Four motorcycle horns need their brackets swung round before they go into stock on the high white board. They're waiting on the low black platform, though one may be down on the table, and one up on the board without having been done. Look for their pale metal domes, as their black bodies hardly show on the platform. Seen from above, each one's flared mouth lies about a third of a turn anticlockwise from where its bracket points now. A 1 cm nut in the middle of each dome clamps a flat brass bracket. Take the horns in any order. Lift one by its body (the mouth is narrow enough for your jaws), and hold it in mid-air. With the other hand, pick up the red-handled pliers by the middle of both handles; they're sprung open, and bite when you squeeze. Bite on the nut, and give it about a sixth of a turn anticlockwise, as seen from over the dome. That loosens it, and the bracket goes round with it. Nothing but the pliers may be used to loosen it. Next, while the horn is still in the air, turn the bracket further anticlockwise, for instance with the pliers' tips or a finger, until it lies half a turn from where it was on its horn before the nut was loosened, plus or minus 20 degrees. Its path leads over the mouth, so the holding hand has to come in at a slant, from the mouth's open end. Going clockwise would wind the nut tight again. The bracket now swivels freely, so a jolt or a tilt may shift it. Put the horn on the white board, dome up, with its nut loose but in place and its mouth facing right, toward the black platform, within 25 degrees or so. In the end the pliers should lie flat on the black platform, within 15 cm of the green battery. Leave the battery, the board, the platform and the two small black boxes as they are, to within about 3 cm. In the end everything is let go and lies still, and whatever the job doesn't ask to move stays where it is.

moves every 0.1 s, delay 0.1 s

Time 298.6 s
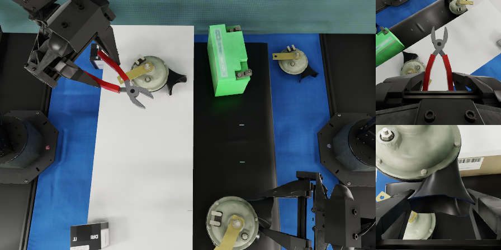C574 R530639250413547513514498599048 L465620307543586472556499583049

L500502499
L500502500
hold
hold
L501502500
hold
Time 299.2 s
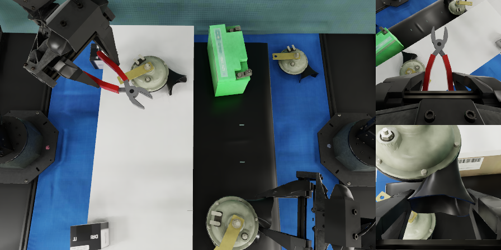C574 R530639250413547513514498599048 L464620307543586471556499583049

L501502500
L501503500
L501502501
hold
hold
hold
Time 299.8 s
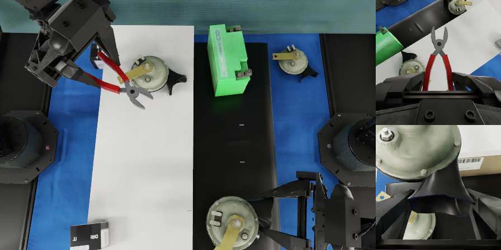C574 R530639250413547513514498599048 L465621307543586471556500583049

hold
R492500511
R484501523
R480500532
R479502534
R480503531
R481503531499500498490
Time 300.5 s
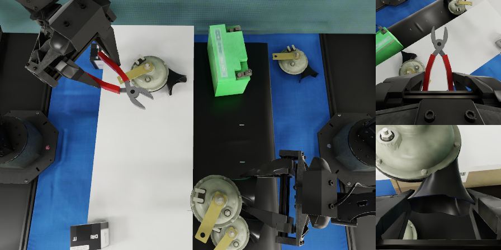C574 R522638262413547514515498599048 L465621307543586471556500583049

R481504530
R480503530
R480501529
R479502529
R477501528
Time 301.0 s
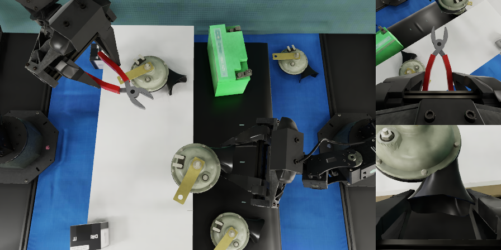C574 R513640277414549514515497599048 L465621307543586471556500583049

R476500528498500499490
R475500527
R475499527497500499490
R477499525496500500490
R479498522496500501490
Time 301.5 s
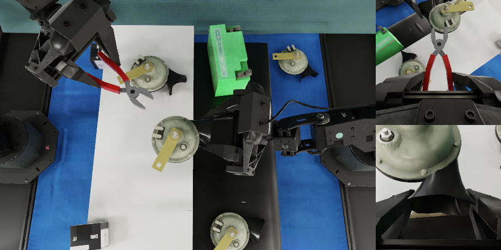C574 R504640290415551514514495599048 L465621307543586471556500583049

R482497517496500501490
R488497508496500502490
R489497505496501502490
R489496505497500502490
R489496506497500502490
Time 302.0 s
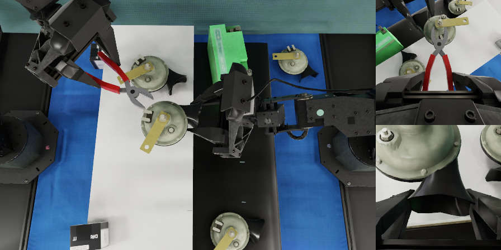C574 R500641296416552514514496599048 L465621307543586471556500583049

R490496507497500502490
R490496506497500502490
R490495505497500502490
R491495505497501502490
R492495504497501502490
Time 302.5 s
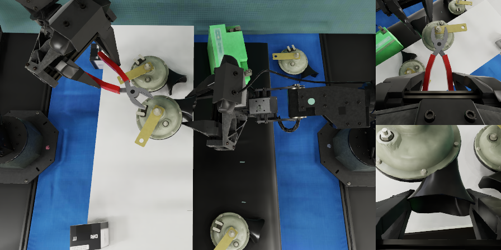C574 R498641300416553513514496599048 L465621307543586471556500583049

R494496502497500502490
R495495499497500503490
R495495498497500503490
R495495498498500503490
R495496498498500502490
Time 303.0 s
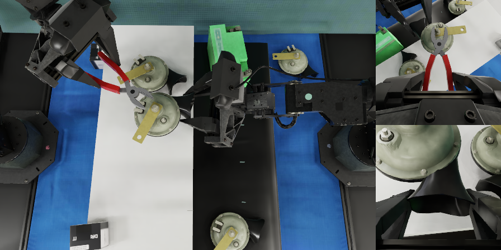C574 R497641300416552513513497599048 L465621307543586471556500583049

R496497499
R498498499
R499498500
hold
hold
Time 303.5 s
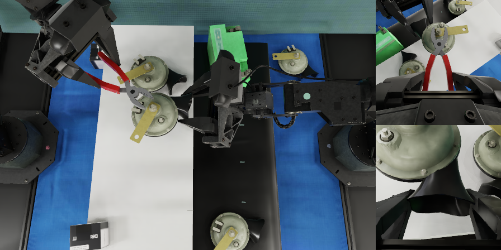C574 R496640300415552512514499599048 L465621307543586471556500583049

hold
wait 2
L504503498
L506505496499499500500
L507507494498498500500
L507508493
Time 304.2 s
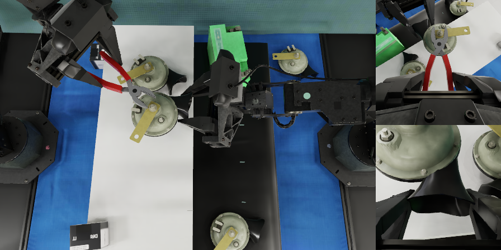C574 R496640300415551512514499599048 L467621307545585472554499584049

L506510493497499500500
L504509494
L502510495
L501512495
L500510495
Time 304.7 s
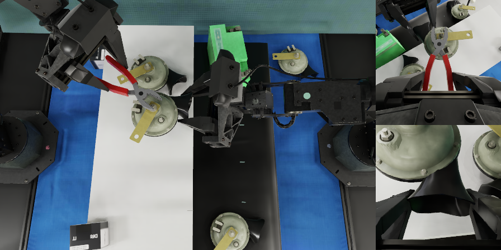C574 R496640300415551512514499599048 L468623306546584471553500585049

L500507496
L499505496
L499505495
L499505496
L499505496
L499503497
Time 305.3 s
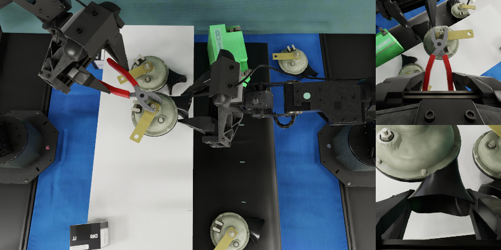C574 R496640300415551512514499599048 L468624305545584470554501584049

L500502498
hold
hold
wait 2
L500500500500499500490
hold
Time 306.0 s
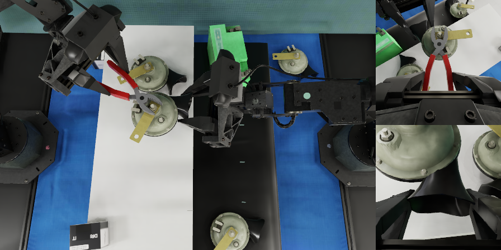C574 R496640300415551512514499599048 L468625305545584470554501584047

L499500499500499500460
L499500499500498501460
L498500498501495500470
L497499496501493500474
L495499492501487500474
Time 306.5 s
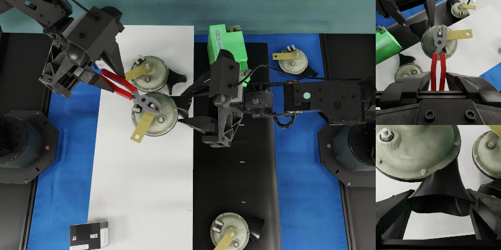C574 R496640300415551512513499599048 L468625304546585472550502587027

L494499489501481500474
L494499486501479500490
L495499487501479500490
L497499487501479500490
L498499486502479499490
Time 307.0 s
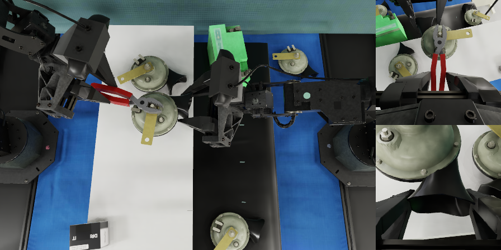C574 R496640300415552512513499599048 L466625299551585488518503598027

L499499486503479499490
L500499487503479500490
L501499487503480500490
L502499487503480500490
L502499492503488500490
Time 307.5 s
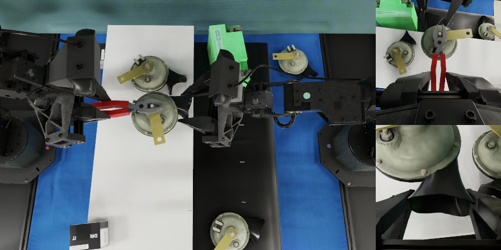C574 R496640300415552512513499599048 L466625292552585507483503598027

L504498493503489500490
L504497494502488500490
L504497494502488500490
L504497497503493500490
L504496497503493500490
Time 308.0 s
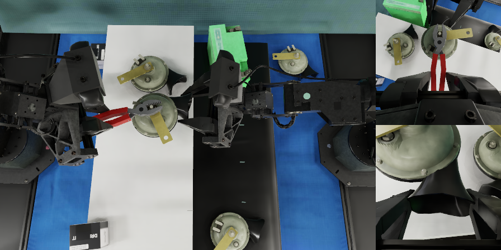C574 R496640300415552512513499599048 L466625289549586516466502594027

L505496496502491500490
L506497494502489500490
L506496495502489500490
L505496498502494499490
L504496500502498499490
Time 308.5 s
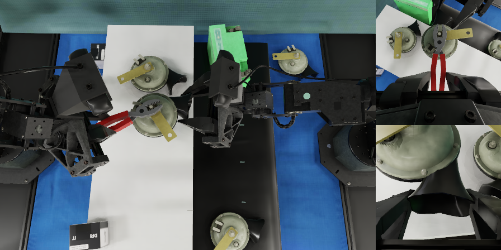C574 R496640300415552512513499599048 L467625287545586523453501588027

L504496501
L503496501
L503496501
L503496501
L503496501
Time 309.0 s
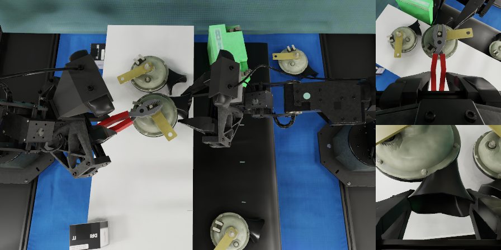C574 R496640300415552512513499599048 L467625287545586524452501588027

L503496501
L502496501
L502497501
L502498500
L502498501
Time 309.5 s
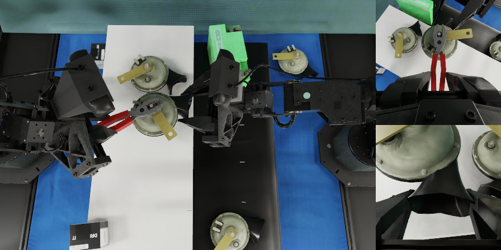C574 R496640300415552512514499599048 L467625287545586524452500588027

L502498500
L501499501
hold
hold
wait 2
L500501500500500500518
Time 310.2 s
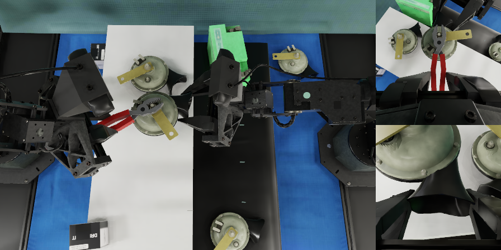C574 R496640300415552512514499599048 L468624287546586525452500588027

L500500500500500500518
L499501500500500501513
L497503501
L497503501
L497503500
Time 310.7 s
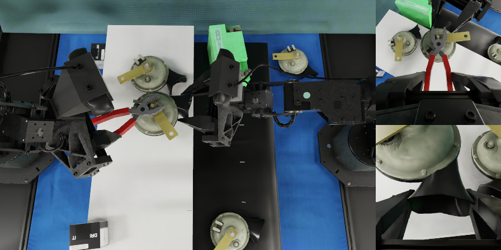C574 R496640300415552512514499599048 L468624287547585525453500588046

L498502500
L499490497499500503500
L499479495498500504500
L501477487494500509500
L501481481491500515500
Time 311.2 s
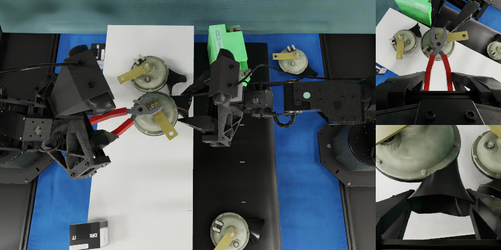C574 R496640300415552512514499599048 L468619285541588522453500588046

L502485477490500518500
L501485478490500518500
L501485478490500518500
L501485478489500519500
L500499485492500513500
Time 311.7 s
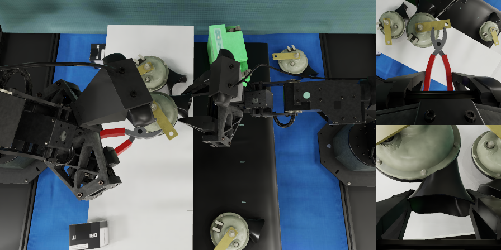C574 R496640300415552512514499599048 L469614274514599508454499589046

L500513492495499508500
L502512498497499503500
L505508502
L512502507
L517500510
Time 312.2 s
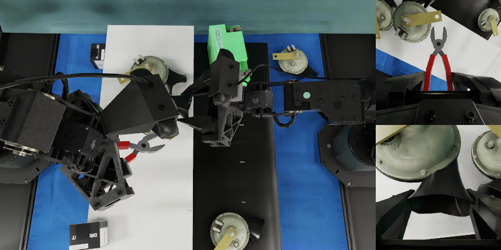C574 R496640300415552512514499599048 L472617272507600504454500589046

L518498515
L516497518
L513496521
L510496523
L506496525
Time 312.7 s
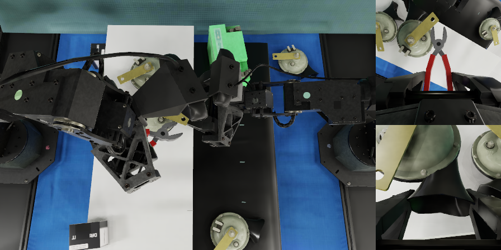C574 R496640300415552512514499599048 L479618279506600504454500589046

L503497525
L499496526
L495496525
L492496522
L489496517
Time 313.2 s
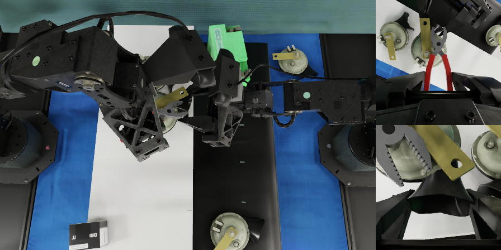C574 R496640300415552512514499599048 L481619289505600504454499589046

L488494512
L489493508
L490493505
L492493503
L491486500501500495500
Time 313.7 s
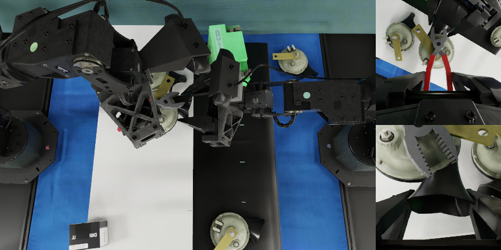C574 R496640300415551512514499599048 L479619292505600504454499589046

L490480498503499492500
L489476495504499490500
L489475492504500490500
L491482494502500493500
L492489497501500496500
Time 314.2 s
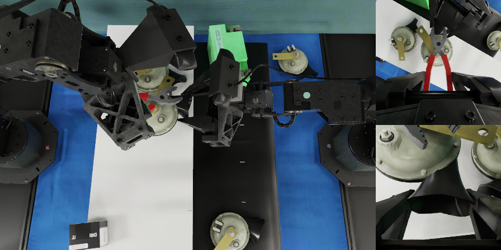C574 R496640300415551512514499599048 L477613290515599508454499589046

L493492500500499497500
L494492500
L494493499
L494494499
L495495499
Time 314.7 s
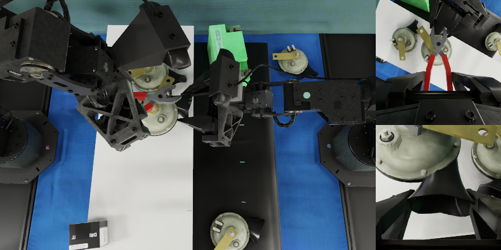C574 R496640300415551512514499599048 L477611290517598509453500588046

L497498500
hold
hold
hold
hold
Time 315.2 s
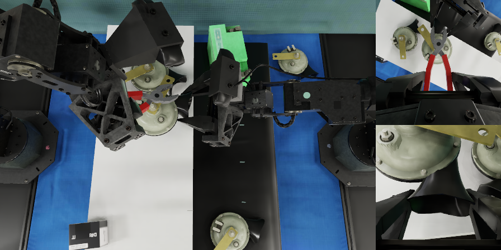C574 R496640300415551512514499599048 L476610290517598509453500588046

R500504490 L497503505500507497500
R500508480 L495505510500515495500
R501512472 L493506513500519493500
R501518471503498498490 L493507516499519492500
R502521474504499497490 L494508516499520492500
R503523476505499496490 L494508515499520493500
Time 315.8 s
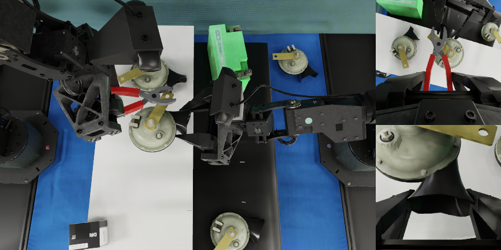C574 R495641290414549512515503599048 L473613294529596502481504598046

R503523476505499496490 L494509515499519493500
R503522476504500497490 L494509514499519493500
R503523477504500496490 L494509514499520492500
R503523478505500496490 L495509514499520493500
R503522479504500497490 L495509514498519493500
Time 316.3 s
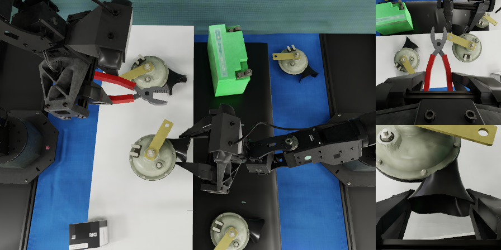C574 R495647277414550512514501599048 L469616300538592491514503599046

R503520481504501497490 L496508513498517494500
R503516487504501497490 L498506509498512495500
R503517494504501498490 L498506507498512496500
R501518499503501499490 L498506507498513495500
R501519501504501498490 L498506508498511496500
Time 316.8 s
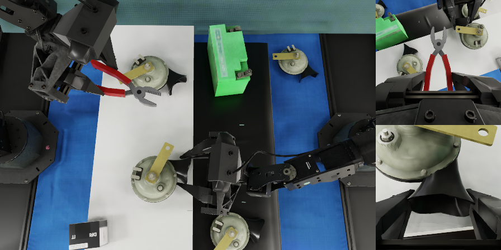C574 R495651270414550512515500599048 L466618303542589481538502593046

R503517502504501498490 L500504507498507497500
R504515502503501498490 L501504505498507498500
R504513504503501498490 L500505505498509497500
R503514506504501498490 L499505506498509497500
R504515506503501498490 L498505507497509497500
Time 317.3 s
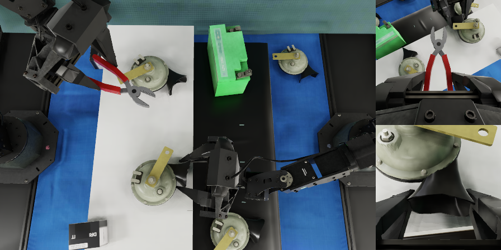C574 R495654269414550512514500599048 L464620306543587476549500587047

R504514506503501498490 L499504505497507498500
R504512507504501498490 L501503503498503499500
R503511506503501498490 L503503500
R503510506503501498521 L503502500
R503510506503501498521 L503502499
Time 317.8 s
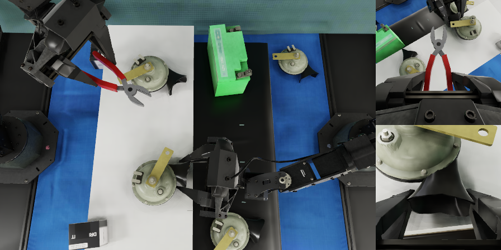C574 R495655269414550512514499599050 L463620307544586473554499584047

R504511507503501497517 L503501500
R504510507503502498500 L503501500
R504510507503502498500 L502502501
R504510507503502498500 L502502501
R503509505502501498500 L501502502
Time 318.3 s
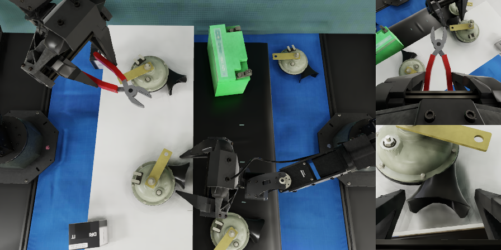C574 R495656269414550513514498599067 L464620307544585472554500584047

R502507504
R501505503
R500502502
hold
hold
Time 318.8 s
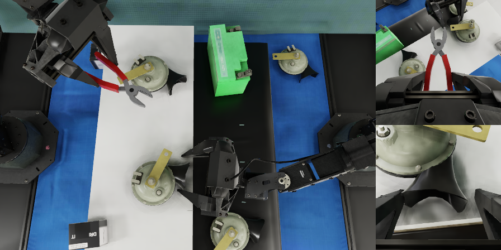C574 R496658270415551514514497599067 L464621307543585471554501584047

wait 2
R512494499
R524487497
R531480500500502500500
R532476502499503501500
R529479513498506501500
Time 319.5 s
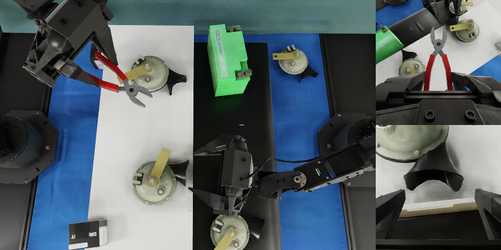C574 R504654271416552517517496598067 L464621307543585471554501584047

R525481522498509501500
R516484529499511501500
R509486533499512500500
R499488537499513500500
R491489537499513501500
